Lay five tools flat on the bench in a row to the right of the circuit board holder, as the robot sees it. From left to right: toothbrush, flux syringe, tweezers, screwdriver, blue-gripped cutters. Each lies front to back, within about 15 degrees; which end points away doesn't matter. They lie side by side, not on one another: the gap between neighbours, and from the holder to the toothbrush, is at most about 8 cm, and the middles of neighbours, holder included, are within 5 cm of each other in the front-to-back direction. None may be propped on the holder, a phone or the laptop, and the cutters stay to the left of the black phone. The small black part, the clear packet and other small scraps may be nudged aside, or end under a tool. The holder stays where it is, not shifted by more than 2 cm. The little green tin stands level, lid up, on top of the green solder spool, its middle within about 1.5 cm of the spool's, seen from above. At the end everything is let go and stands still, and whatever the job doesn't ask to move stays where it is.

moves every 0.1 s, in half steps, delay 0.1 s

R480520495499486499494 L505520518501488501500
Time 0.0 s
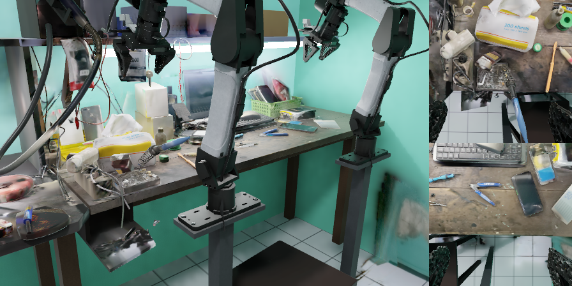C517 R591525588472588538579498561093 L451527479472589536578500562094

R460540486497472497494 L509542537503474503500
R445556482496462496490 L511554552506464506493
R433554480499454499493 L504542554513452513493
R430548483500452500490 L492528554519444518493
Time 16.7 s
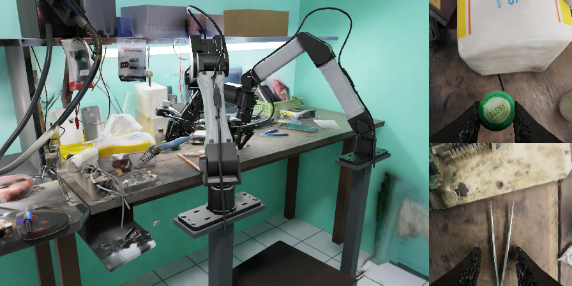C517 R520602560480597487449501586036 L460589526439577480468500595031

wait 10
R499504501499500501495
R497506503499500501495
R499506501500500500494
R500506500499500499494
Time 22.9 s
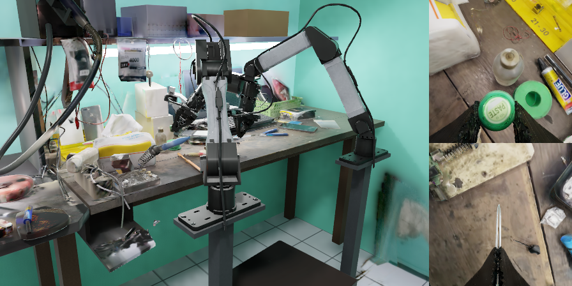C517 R524593563481598492471503596003 L464582550437577502507503600031

R527438521503558511500 L498542576507530501490
R522438524504558513500 L492548560508520500490
R517440525507558515500 L489552545508514500490
R516444527506558517500 L488546533508508500490
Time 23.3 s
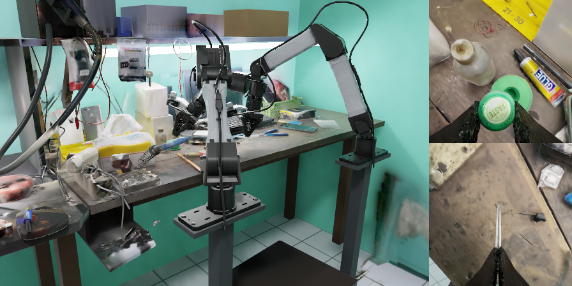C517 R530593565483599496497504600003 L464589557437577509518504598031

R517446528507558518500 L491538527508506500490
R515448528509560517500 L489524526510502498490
R513450529509560517500 L489514523510502498490
R510452530510558518500 L489510520508500500490
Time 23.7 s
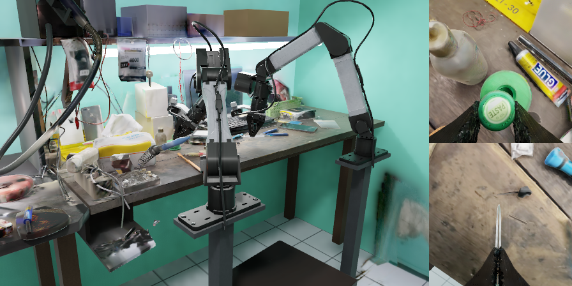C517 R536594568484599503527502596003 L464593558437577511521503598031

R513454529510558518500 L489508517507500498490
R513456529510560518500 L489508514506500500490
R510456530510560518500 L489508514506500500490
R509460528510560518500 L489506514507500498490
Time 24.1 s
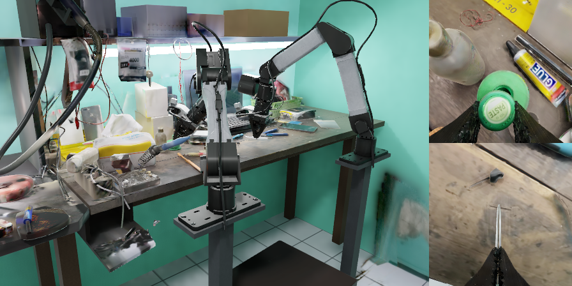C517 R539596570487599509552499586003 L464594559437577512521502598031

R509464528512560517500 L489506511
R507476527512552517500 L492502509504500499526
R505486527512546517500 L496502504503500500526
R499496521509532517500 L508474500500500500517
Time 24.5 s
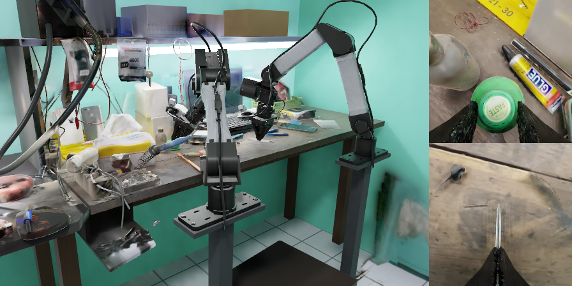C517 R543600572489599513570498572003 L462594560438577513521500598055

R492504520509522517500 L520448497
R488502519507512515500 L525422494
R488502516507508513500 L530400492
R489498514507506510500 L535396473499510496500
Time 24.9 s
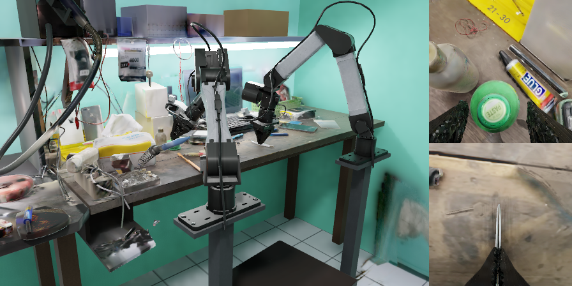C517 R542602573486598516574499568003 L463588561438577514521499598055

R495500511504506507500 L542398451494522492500
R499500507503504506500 L546406427493534487494
R500500506504504504500 L545402424498544484494
R500500506504504504500 L541418437504546484492
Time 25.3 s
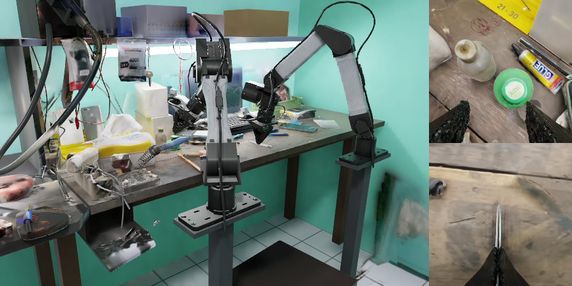C517 R541602573485597517574500567003 L468581548445582514535507594049

R500500506504504504500 L539440457508546483495
R500500506504504504526 L535464467508544486493
R500500506504502504526 L529478464505540486500
R500472503501502504516 L525476466507538487494
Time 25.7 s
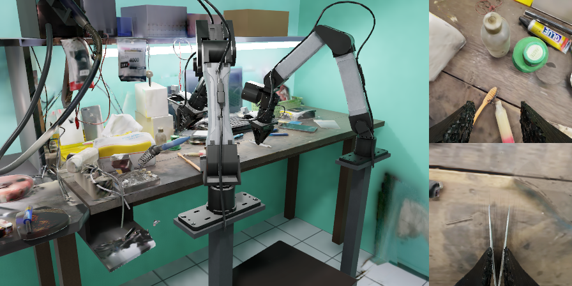C517 R542602575487597520575497566028 L473582538456588520553507584041

R500500500500500500500 L500500500500500500500
R500500500 L500500500500500500500
L499496507
L503490494
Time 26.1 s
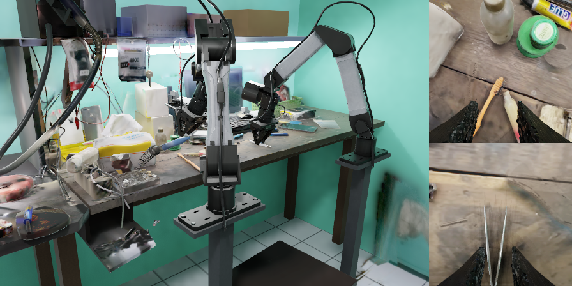C517 R542602575487597520575497566028 L473584538458589520555508583038

L501486496
L501486496
R499486499 L510482476503512497500
R499476499 L518478456501526493500
R500458500 L523474447501534490500
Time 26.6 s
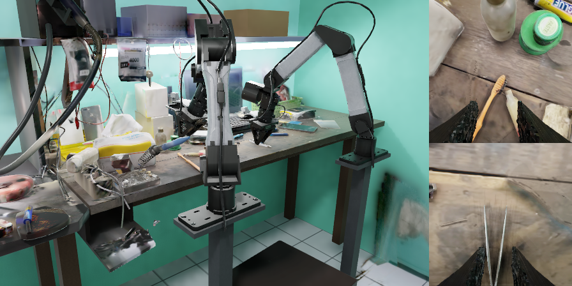C517 R542602575487597520575497566028 L474588533460590517559511580038

R497440500 L522454463508536489500
R496414501 L521452478514536488500
R493394502 L524464478511536489500
R509398517503488506500 L524474476510534490500
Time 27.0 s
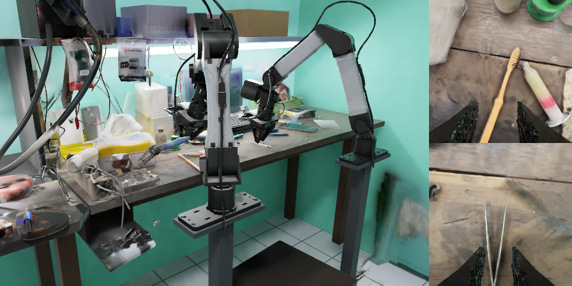C517 R542599575489598518575496566028 L476586525468592522571508570038

R527404532503478508500 L524476478510532490500
R542416543503464508500 L521476484510530490500
R540424545500452511500 L520474488511528491500
R536436535499442510507 L518474490511526491500
